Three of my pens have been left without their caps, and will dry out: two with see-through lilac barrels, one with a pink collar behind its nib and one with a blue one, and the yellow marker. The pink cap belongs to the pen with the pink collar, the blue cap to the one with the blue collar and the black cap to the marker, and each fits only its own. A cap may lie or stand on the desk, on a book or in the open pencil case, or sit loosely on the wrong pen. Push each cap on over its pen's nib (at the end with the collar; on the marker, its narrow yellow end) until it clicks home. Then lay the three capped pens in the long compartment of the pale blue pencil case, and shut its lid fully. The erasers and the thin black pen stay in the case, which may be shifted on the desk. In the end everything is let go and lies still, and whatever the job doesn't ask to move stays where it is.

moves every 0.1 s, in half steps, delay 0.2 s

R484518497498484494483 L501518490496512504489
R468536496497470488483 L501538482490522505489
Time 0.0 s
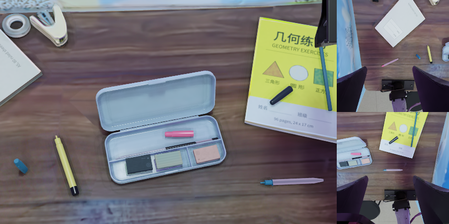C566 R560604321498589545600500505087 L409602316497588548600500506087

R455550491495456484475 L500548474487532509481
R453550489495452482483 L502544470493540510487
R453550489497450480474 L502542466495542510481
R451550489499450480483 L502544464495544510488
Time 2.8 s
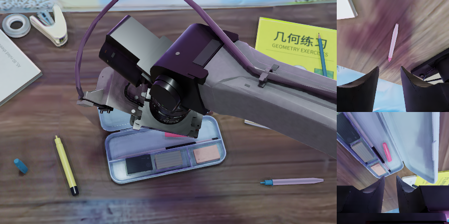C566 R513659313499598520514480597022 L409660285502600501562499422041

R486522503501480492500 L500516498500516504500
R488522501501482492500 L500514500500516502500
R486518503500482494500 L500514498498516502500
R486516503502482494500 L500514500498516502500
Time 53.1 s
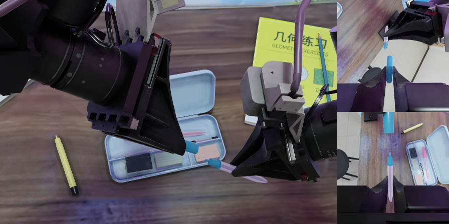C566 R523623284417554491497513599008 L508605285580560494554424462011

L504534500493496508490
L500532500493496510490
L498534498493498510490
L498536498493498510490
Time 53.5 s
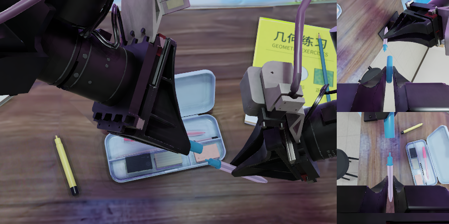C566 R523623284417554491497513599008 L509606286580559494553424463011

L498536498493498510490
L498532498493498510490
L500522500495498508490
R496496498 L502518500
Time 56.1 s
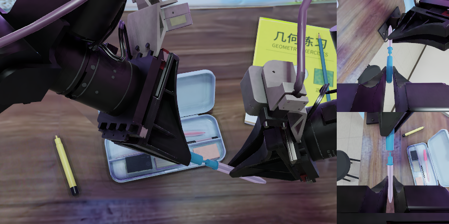C566 R523622283415552489496514599008 L509611284580559489553422466011

R506508506502504494492 L491504511
R504506506502504496492 L493502510504496500490
R504504506 L495500510504496500490
R504504506 L493498510
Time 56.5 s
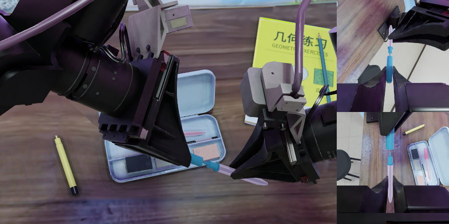C566 R523623283416553489496514599008 L510612284580559488553422466011

R504504506 L493498512504496500490
R502504504 L493498512504496500490
R502502504 L493498512
R502502504 L493498510
L493498508
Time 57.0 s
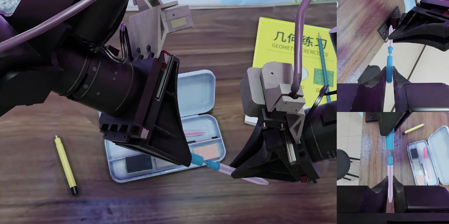C566 R523623283416554490497514599008 L510612284580559489553422466011

L494498506
L494496506
L494496504
L496496504
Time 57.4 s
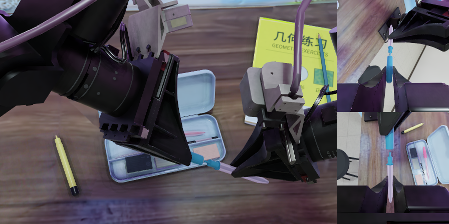C566 R523623283417554491497513599008 L510612285580559489553422466011

L496496504
L496496502
L496496502
L496496502
L498498502
hold
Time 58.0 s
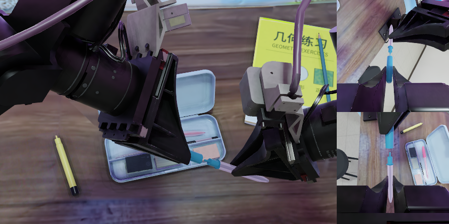C566 R523623284417555491498513599008 L509612285580559490553423466011

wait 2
R496498498 L502502500
R494496498 L506504500
R492494499 L508506501
R488492499 L512510499
R486490499 L516512499
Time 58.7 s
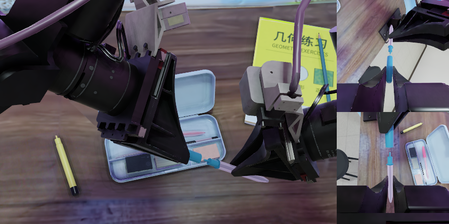C566 R523623284417555491498513599008 L509612285580559490553423465011

R484486499 L518512497
R484484499 L520512499
R484484501 L522514499
R484484501 L522514499
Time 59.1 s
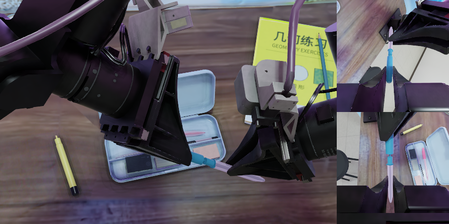C566 R522622284417555491498513599008 L510613285580559491553423464011

R486488501 L522516499
R490490501 L518514501
R492492501 L516512501
R494492502 L516512501
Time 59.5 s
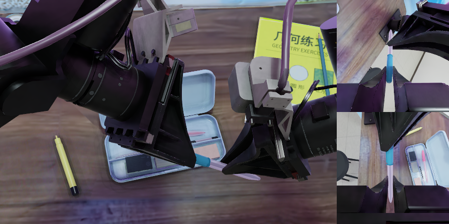C566 R520621284417554491497512599008 L511613284580559491552423463011

R494492502 L516512501
R494492502 L516512501
R494492502 L516512501
R494492500 L514512503
R494490500 L512510501
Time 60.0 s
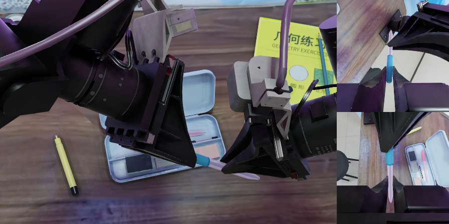C566 R520621284417556492498512599008 L511614285580559492553423464011

R492488497 L510506499
R490486495500496506492 L508504499
R490486495500496506492 L508504499
R492486495500496506492 L508504499
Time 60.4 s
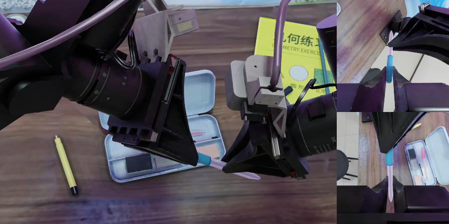C566 R520622284418557492500513599008 L512614285580560492554423465011

R492486495500496506492 L508504499
R492486495500496506492 L508504499
R490486495500496506492 L508504497
R492486495500496506492 L508504499
R492486495500496506492 L508504499
R492488495500496506492 L508504497
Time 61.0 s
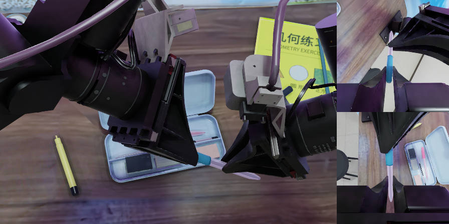C566 R520622285418557492500513599008 L512614285580560492554423465011

R492488495502496506492 L508504497
R494488496502496506492 L506504496
R494488496502496506492 L506504496
R494488496502496506492 L508504497
R494488496502496506492 L508504497
R494488496502496506492 L506504496
R494488496502496506492 L506504496
R494488496502496506492 L508504497
R494488496502496506492 L506504496
R490486495502496506492 L510506497
R486484497502496506492 L514510497
R484482497502496506492 L516512497
R482480497499496508492 L518514495
R482478497499494508492 L518512495
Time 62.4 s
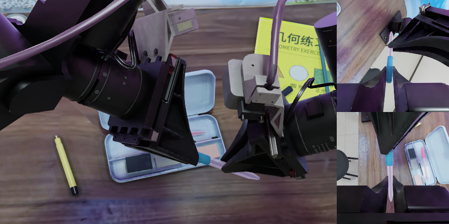C566 R520622285419558493501513599008 L512614286580560492554423466011

R482478495499494510492 L518512493
R488480493501492512492 L511506493
R495484492501492512492 L507502490
R499486492501492512492 L503498492
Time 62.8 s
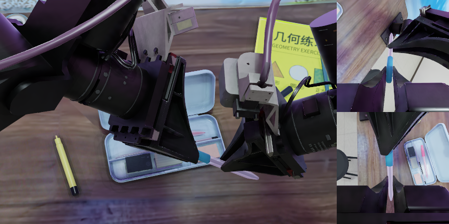C566 R520622285420560493502514599008 L512615286580560494554424465011

R499486492501492512492 L503498492
R501490490503492512492 L499494492
R505494488503490512492 L494492494
R511498489503490512492 L490488493
R511498491503492512492 L491488491
R509500491503494508492 L492490493
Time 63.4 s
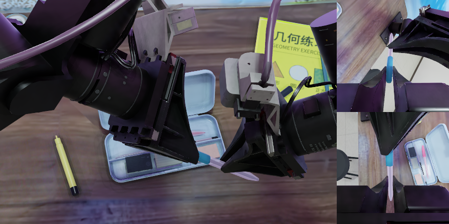C566 R520622285419558492501515599008 L512614286580559493554423466011

R509502491506494506492 L492492493
R511504491506494506492 L492492493
R511504493506494506492 L492494493
R511504493506494506492 L492492493
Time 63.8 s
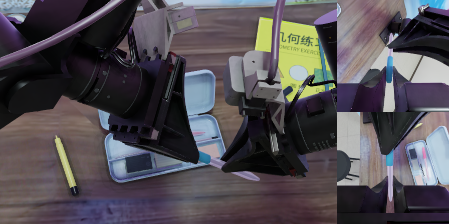C566 R520621284418557491500516599008 L512614286580559493554423466011

R509506493506494502492 L494494496
R508510497 L494498500
R508512499 L494500504
R508512501 L494500504
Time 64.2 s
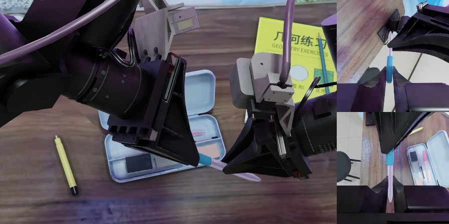C566 R520620284416554490497514599008 L512613285581558490552422466011

R508512501 L496500506
R508512501 L496502506
R506512498 L496500506
R506512500 L496500506
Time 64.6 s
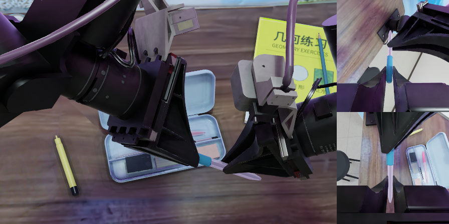C566 R520620284416553490496512599008 L512613284580558490552422466011

R506512500498504496492 L496500506
R506512500498504496492 L496500506
R506512500498504494492 L495500508
R506512502496504494492 L493500508
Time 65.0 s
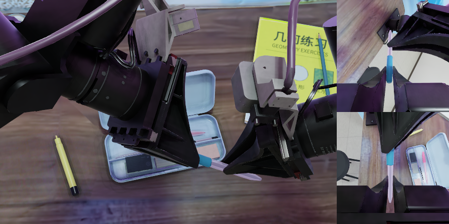C566 R520620283416553490495512599008 L512613284580559489552422466011

R506512502496504494492 L493500508
R506512502496504494492 L493500508
R506512502496504494492 L493500508504500502520
R506510502496504494492 L493500508504500502520
R506510502496504494492 L497498510506498500516
R502512506496504494492 L505488508506500494500
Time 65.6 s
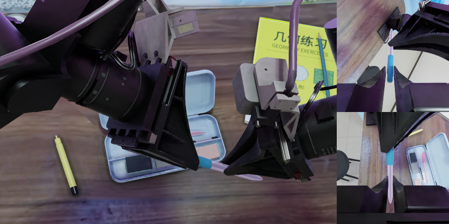C566 R521620283416553489495512599008 L510615284578561489555423467030

R502510506496504496492 L503488508504500494500
R502510506498504496492 L504490504
R500510506 L504490500
R500508504 L480474501
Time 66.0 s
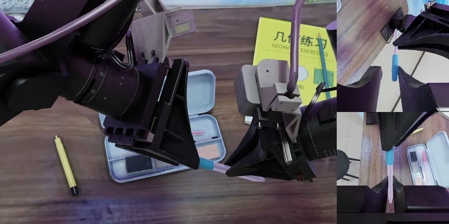C566 R521620283416554490496512599008 L510614285579561491555424466031

R500506504 L454456499
R500504504 L440444500
R489522513502498494492 L442472500506494504500
R480542525507494488492 L446504498509484515500
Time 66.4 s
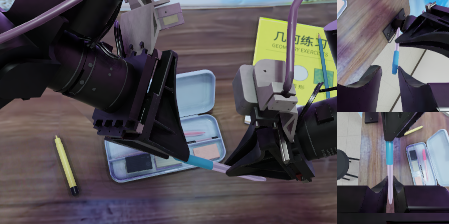C566 R521621283417555490497513599008 L505613288577563491559425469031

R476558532509492483492 L446532496507478522504
R478562533511490481492 L438556500502472528500
R484546527513492487492 L450556499496476524500
R484542529515492487492 L450558501496474524500
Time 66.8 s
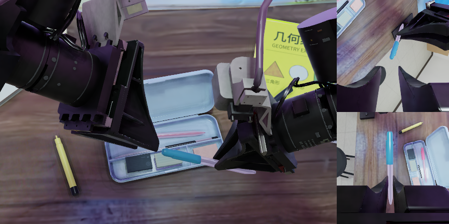C566 R518628288420560489496512599008 L496615290571571503568433471034

R480542529515490487492 L448560501494474524500
R480540529515490489492 L450554501495474522500
R480540531515492489492 L448558503497474522506
R480540531515490489492 L444562502496472524506
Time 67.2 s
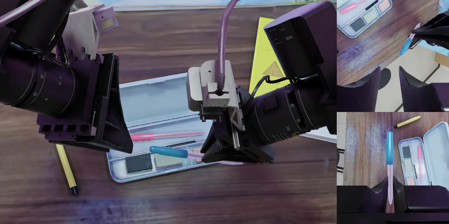C566 R515635292425565489493509599008 L488625292559580512580444480034

R480540529513490489492 L448558503497472522500
R480540531515490489492 L449558507499472522500
R476536534517490489492 L447562508499470522500
R478532533515490491492 L449558507499472522500
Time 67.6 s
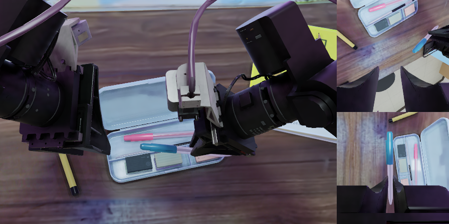C566 R512642297429569489491506599008 L479635295545587519589456490040

R476534534517490489492 L447560507499470522500
R471530540519490491492 L447564508498468524500
R469522538518490493492 L452558505499470522500
R469520540518490493492 L452558505499470522500
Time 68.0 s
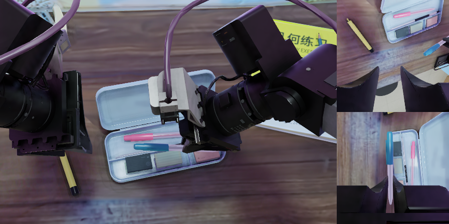C566 R510651300434574488488505599008 L471644298530592524595468502040

R467516542520490493492 L455556507499472520500
R467516540518490495492 L458556503497472520500
R474508532516490497492 L468546500495478516500
R476504530516490497492 L474544496495480516500
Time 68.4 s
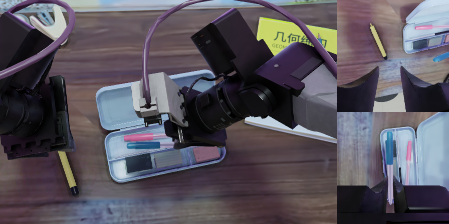C566 R507657304438578489485502599008 L464651300517594530597479513040

R474500530516490499492 L478540497495482514500
R472502528516492499492 L480538493495482512500
R474502524516492499492 L483534491495484510500
R476498522514492499492 L485532491495484508500
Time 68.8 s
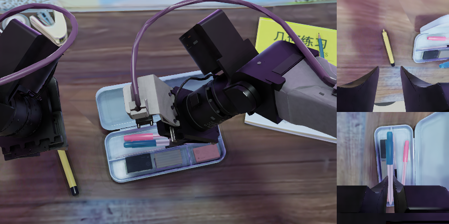C566 R506661306441580490483501599008 L461656302507595531597486520040

R478498523514492499492 L487532491495486508500
R476498524514492499492 L487532489495486508500
R476498524514492499492 L487530489495486508500
R476494522512494501492 L491526487494488506500
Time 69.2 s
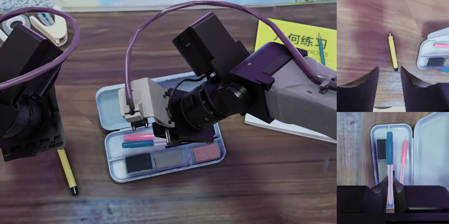C566 R505663307443581490482499598008 L458658303501595532596490525040

R479488521512494503492 L495522486494492504500
R479484519512494503492 L499518486494494502500
R479484519512494503492 L499516484496494500500
R479484519512494503492 L501516484494496500500
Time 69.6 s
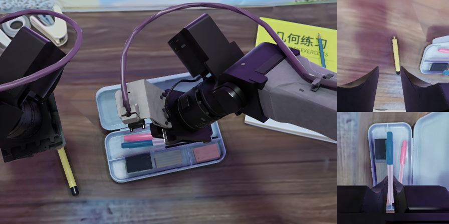C566 R505664307444582490482499598008 L457660303498595532596493527040

R479486517510494503492 L501516484494496500500
R485488513508496503492 L501512486
R491494507506498502492 L501508488
R498498504 L503504492
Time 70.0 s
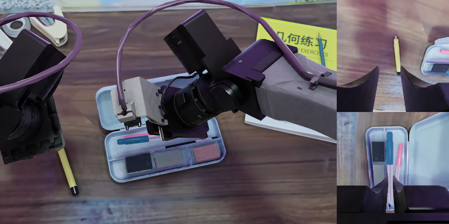C566 R503662309443582492480495598008 L457661302497595530595494529040

L504502496
L504500496
L502500496
L502500496
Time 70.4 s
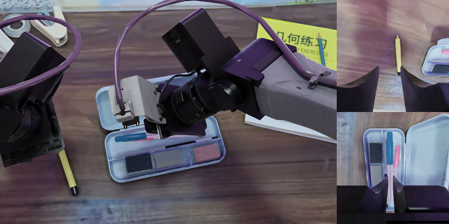C566 R503662310443582493479493598008 L457661302497595530595494531040

hold
hold
hold
hold
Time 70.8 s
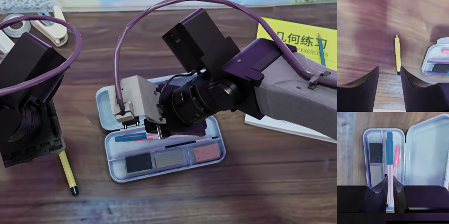C566 R503662310443582493479493598008 L457661302497595530595493530040

hold
R498512496495500510492
R497524492493500522492
R505538482489500517492
R516544475485500507492
R513534483488502503492
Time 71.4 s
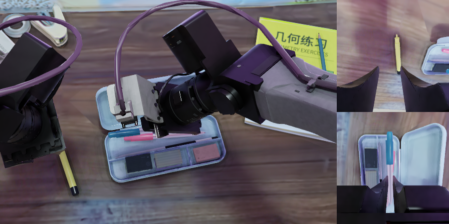C566 R500665311436577495479489597008 L457662302497596529595493530040

R513534487488502501492
R515534485488502499492
R517536487488502497492
R517530489490504497492
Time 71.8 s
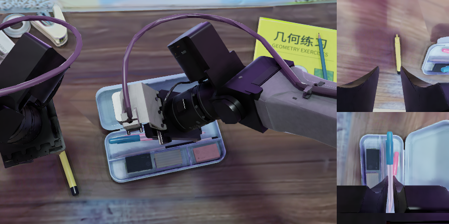C566 R500667310434575494478489597008 L457662302497596529595494530040

R515524491492504499492
R516522497496506500492
R520522499500506500492
R522522503506508500492
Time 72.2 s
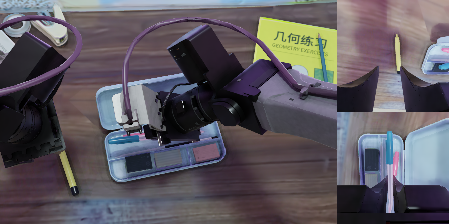C566 R499668311433574495478487597008 L457662302497596529595494530040

R524520508510510499492
R526518506506510496492
R528516508506512494492
R525514510510512497492
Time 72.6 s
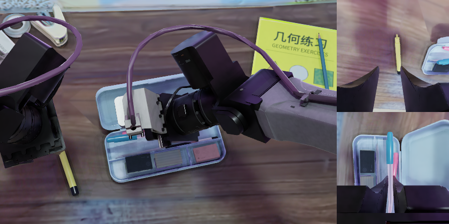C566 R499669312431572501480480596008 L457662302497596529595494530040

R528516506509510491492
R528516500503510486492
R530516496504508476492
R532514494504506470492
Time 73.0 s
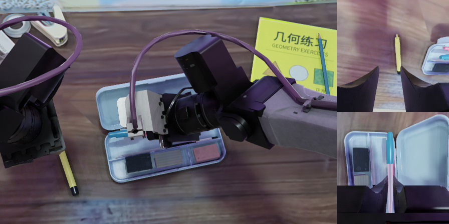C566 R500669315431572507483474595008 L457662302497596529595494530040

R520504499505504478492
R505490514511502491492
R499488516508502497492
R499490510
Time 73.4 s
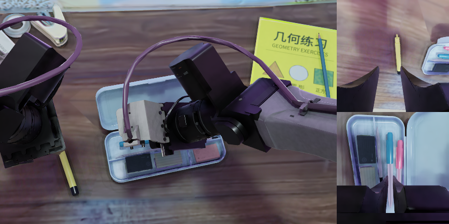C566 R504672313441580508482477596008 L457662302497596529595494530040

R500490506
R500490504
R498492504
R498492504
